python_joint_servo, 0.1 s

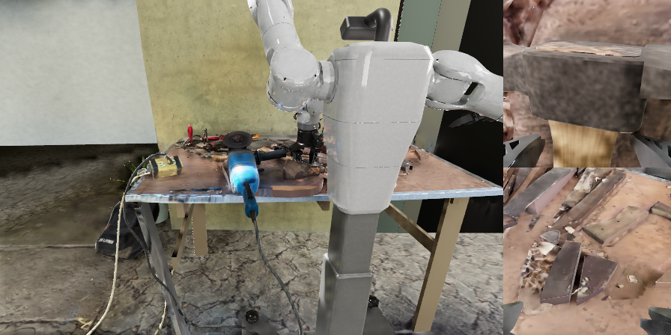R joints -152 -44 170 -100 40 25 74, 262 -507 212, 71 41 -57, 49 -87 -1, 79. L joints 130 83 -119 -132 -37 15 -19, 285 70 58, 18 -5 -98, -42 90 -12, 53. Camera -701 355 402, 94 -7 -33, -8 -100 0
right.servo_j([-2.655, -0.765, 2.973, -1.748, 0.697, 0.432, 1.300])
right.gripper.move(0.079)
left.servo_j([2.271, 1.454, -2.077, -2.306, -0.647, 0.254, -0.335])
left.gripper.move(0.053)

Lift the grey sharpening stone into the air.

left.servo_j([2.216, 1.430, -2.092, -2.329, -0.660, 0.231, -0.366])
